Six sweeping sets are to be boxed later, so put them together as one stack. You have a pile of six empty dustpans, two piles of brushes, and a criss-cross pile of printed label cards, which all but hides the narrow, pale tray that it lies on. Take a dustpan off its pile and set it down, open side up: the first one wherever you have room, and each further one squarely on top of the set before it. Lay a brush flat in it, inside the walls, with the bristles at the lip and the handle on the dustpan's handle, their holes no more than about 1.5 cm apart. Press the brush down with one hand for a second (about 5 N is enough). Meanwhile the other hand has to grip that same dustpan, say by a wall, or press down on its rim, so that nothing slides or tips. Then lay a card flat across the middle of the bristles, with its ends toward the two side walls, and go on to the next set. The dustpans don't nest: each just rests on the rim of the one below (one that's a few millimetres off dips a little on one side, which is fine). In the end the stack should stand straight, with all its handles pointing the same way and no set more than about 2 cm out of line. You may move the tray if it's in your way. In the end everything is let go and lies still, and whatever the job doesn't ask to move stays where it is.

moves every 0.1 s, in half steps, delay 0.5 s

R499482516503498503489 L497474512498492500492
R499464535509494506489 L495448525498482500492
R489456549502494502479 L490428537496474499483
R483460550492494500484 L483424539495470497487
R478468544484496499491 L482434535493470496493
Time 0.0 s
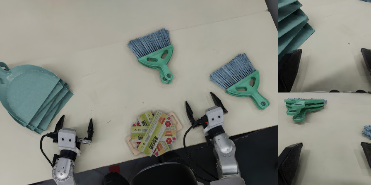C574 R551731313466519592594498535083e568710225 L455730296513527595599504485083e466710209

R473474541477496495489 L476444536489466496489
R465480539469498491490 L469450538487464495489
R472490527473498492494 L473466529488472497494
R467498521467498491500 L469478528484470497490
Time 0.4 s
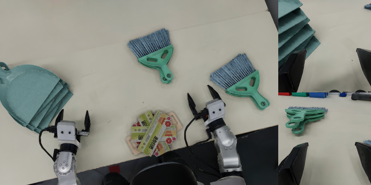C574 R549725321463517591592497538059e569711231 L453720302501528596600504497063e465711215

R462498523464498488500 L464476535485464495491
R453492527461498483500 L460474545483458492486
R455502521457498482500 L453490539477456491491
R457508517455498482500 L454498535477456491488
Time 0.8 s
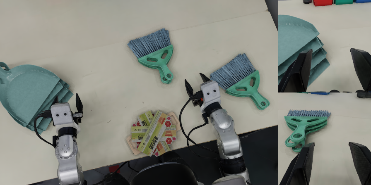C574 R543720328462530587591498540048e570711244 L449709310484532593599503516053e465712230

R458512515453500482500 L456500533477456491493
R458512515453500480500 L463502531480456489494
R454508513457498482500 L467500528482460490500
R465508503467496491500 L478502518487472495500
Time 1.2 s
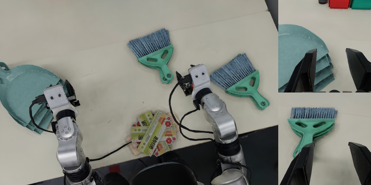C574 R536716334464548580591499542048e566708261 L444702318466538586593500537036e468708248

R465504501473496494500 L480500518487472495500
R472496508479498493500 L483496523489470494500
R476490509485498495500 L489492522493478494500
R487496503490498498500 L488498516491476494500
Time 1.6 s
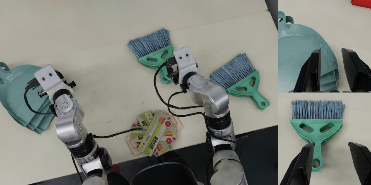C574 R529716339473570566591497540048e559700277 L437701324449550570580499560027e474699261

R494494501 L490494516493476492500
R493488503 L496490520495478493500
R493484505e519484506 L496494518493476492500
R493484505e521482507 L492492517493472492500
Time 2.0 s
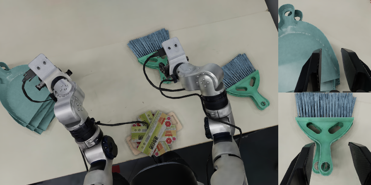C574 R524717339475579556591499541048e557692284 L434702327441557556569500573027e477691268

R493488503 L495488515495476495500
R488496499 L497494514495478495500
R500496502 L499490514495480495500
R505498503 L499486514498486498500
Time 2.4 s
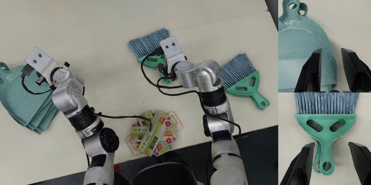C574 R524718339476581554591499542048e556690285 L432704328437564544557500582027e478684271

R503498503e516490501 L506488511
Re516492501 L510486510
L504478509
R497502497 L502476509503502505500
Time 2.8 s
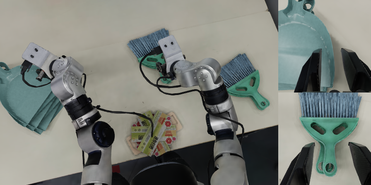C574 R523716339474580554590500543048e558688286 L430704330435569531543500590027e475677273

L502476509503504505500
L501482506
L499486504
L499490504
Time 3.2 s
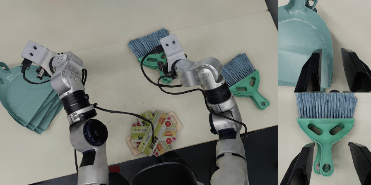C574 R523716339474580554590500543048e560687286 L431706330435571528540501591027e473673274

L500494502
hold
hold
hold
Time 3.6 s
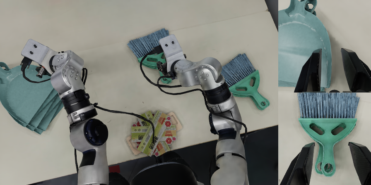C574 R523716339474580554590500543048e560687286 L431703331434569529541502591027e473672274

R499522496 L502522500505502507500
R498544491498502500500 L502542500507502514500
R497552495 L498544500507500514500
R498546502 L488530499506498510500
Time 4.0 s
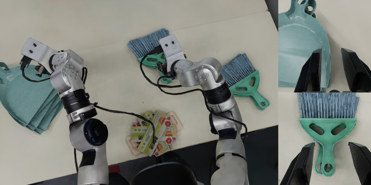C574 R523716339474580554590500543048e560688285 L431702331434569529542501591027e474674274

R499536504 L490522500503498505500
R500530502 L496524499
R502520502 L498520498
R502514502e509498498 L497516497
R502508500e508496500 L497508497
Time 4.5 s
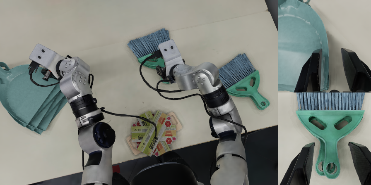C574 R523724338474581553591501542048e561691284 L432710331431565533543500590027e477680273

R502506498 L497506497
R496500499500500502461 L497504497498500502473
R500500502502500500461 L497504497498500502473
R500500502502500500474 L497506495498500502486
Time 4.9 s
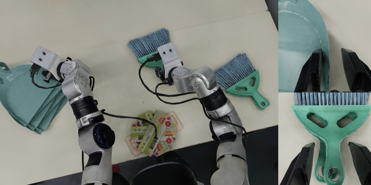C574 R523727338475580554591500542048e562692283 L432714331431564533543499590027e476681272

R500498502500500500485 L498504498
R502498500500500500486 L498504498
R502500500500500500486 L498504498
R502498502
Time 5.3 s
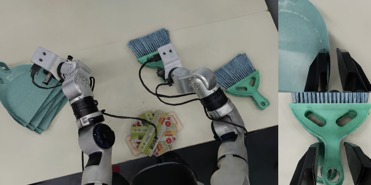C574 R523728338475581554591500542025e562691283 L432714331431564533543500590004e476681272

R500498500 L500502498
R500464500 L500468498
R500430500 L500434498
R496438499 L500438500
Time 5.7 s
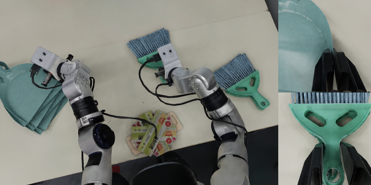C574 R523728338475581554591500542025e562691283 L431714331430564533543500590004e476681272

R495468497 L499460504
R497496495 L500484502
L499486504
R496500499 L501488504
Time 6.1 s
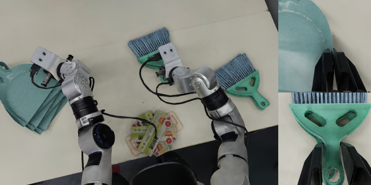C574 R524723339476581554591499541025e562690284 L431711331430564532543503590004e476681272

R496500499 L501486506
L501488504
L501494504
hold
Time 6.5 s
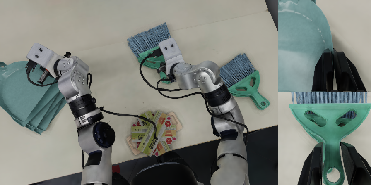C574 R524720339476580554591500542025e561688285 L431707330430564531543503590004e476679273

hold
hold
hold
L502502500502512502497
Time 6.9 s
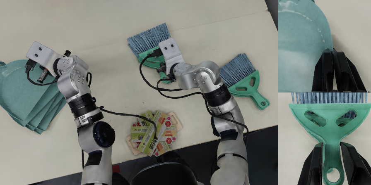C574 R523720339475581554591500542025e561688285 L431706331430564532543501590004e477678273

L502506500502524502497
L502504500503536505497
L502502502503542505497
L507502504503546507497
Re512490503 L512500503503548507497
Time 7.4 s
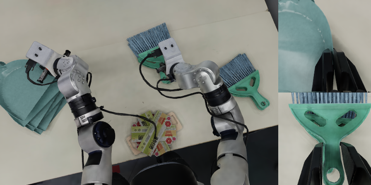C574 R523720339475581554591500542025e561688285 L432706331431564534544501590004e477680273

Re514488503 L515498499505548505497
L521498498505548503497
R498502498 L528498494503548503497
L533500491503550503497
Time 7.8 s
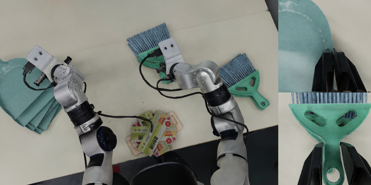C574 R523720339475581554591500542025e562688285 L431708331439563549563500578004e475687270

L536500485504550501497
L540500484504550501497
L543498479504548499497
L545498473504548499497
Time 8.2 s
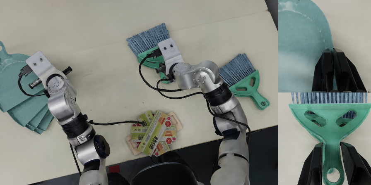C574 R523720338475580554591500542025e563687285 L432709330453560565581501558004e470693265

L548498465505548497497
Re508492502 L549498462505548497497
Re508490502 L552496458505546497497
L551494454505546497497
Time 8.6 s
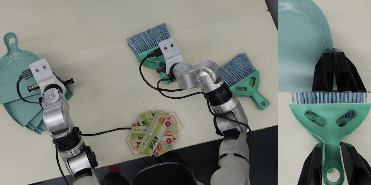C574 R523720339475581554591500542025e563687285 L437709326473558576594501533004e462698257

R494500499 L552490448505546497497
L553490442505546497497
L555490436505544497497
L556490432505542497497
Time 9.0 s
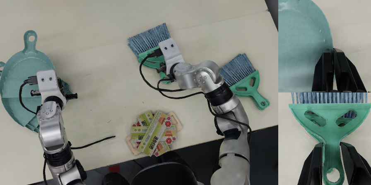C574 R524720339476581554591500542025e564686285 L444710320495558581600501505004e454700248

L535486452505528497497e479490446
L531486453507526497497e481488447
L532490446505528497497
L530492447505524497497
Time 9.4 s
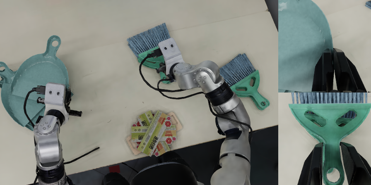C574 R523720339475580554591500542025e564686286 L454710310519558579597500477004e449700238

R493500494500492500490 L530490447504524499497
R486502489500484500490 L531494441504524501497
R485502486502478498490 L530498437502524500497
R483502486503474497490 L530504439503524503497
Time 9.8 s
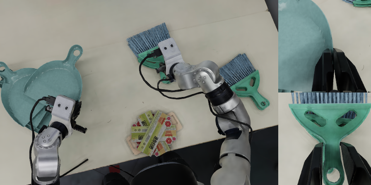C574 R523720339475580554591500542025e564686286 L462710300536558574590499457004e445698229

R481502486503472497490 L526512436502524502497
R479504485502470498490 L527520432501524506497
R488504489502480498490 L511510457503514507497
R488502491502480498490 L506524464502510509497
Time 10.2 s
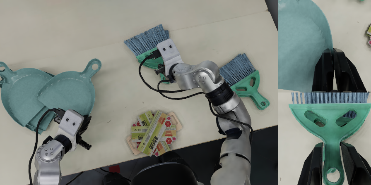C574 R521720337470581551587502549025e565685286 L469711290548557566582498443004e445697219

R482500488502476500490 L500542463500508508497e509478451
R480502488502472498490 L505564450496512509497e514474444
R486502491502480498490 L499542469498508508497
R480504488502474498490 L492542480498502508497
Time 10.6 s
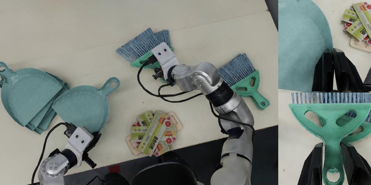C574 R518720334463580546579501562025e566683286 L475714278558558557572497430004e446695209

R475504482504466501490 L488550481496500507497
R470504479504458501490 L485558483494498507497
R466504476504454501490 L486552489497498505497
R466504476504454499490 L487538493
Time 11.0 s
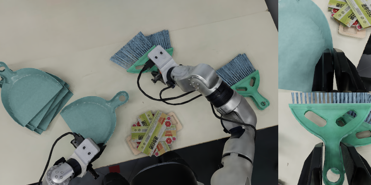C574 R514720332456580541569501572025e566682286 L477722272560561552566498425004e448693202

R468506477504454499490 L487528495
R468506477502454498490 L487518495
R470506479502456500490 L487514495500494502497
R468508477502456500490 L487508495498494502497
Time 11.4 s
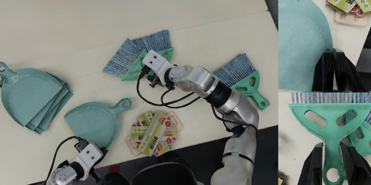C574 R509721328447579530551502586025e566679287 L478730270560563549564499424004e449693201

R468506477502456500490 L487506493498494502497
R468506479504454501490 L488506491496494501497
R470506479504454501490 L485506493496494501497
R470506479504454501490 L485506493496494501497
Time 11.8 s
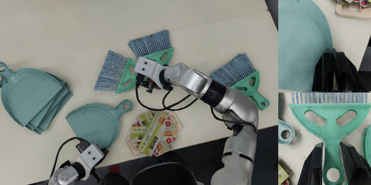C574 R503721323440579515525501597025e564677289 L478733270560563550564500423004e450694201

R470504479502456500490 L487506495497494503497
R470504479502456500490 L491504496
R472506480502456500490 L495502497
R473506482502456500490 L497502497
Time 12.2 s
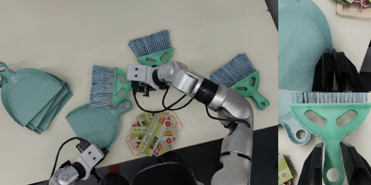C574 R497722318437578498498501600025e560676290 L478733270559563550564500424004e450694201

R473504482502456500490
R479504485502462500490
R486506489502468498490
R486510489502482498490
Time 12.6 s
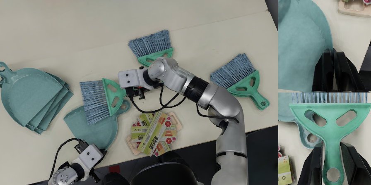C574 R491722313439577480470501596025e552676290 L476734270558564551566500425004e450694200

R486512487502492498490
R486510487
R487512483
R489514485
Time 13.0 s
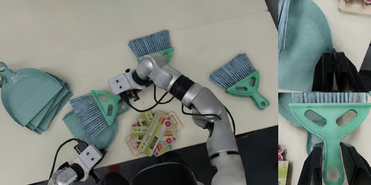C574 R485722309445576466448500585025e544677290 L476734270557564551566500425004e450694200

R491514486
R492514488
R491512486
R493512486
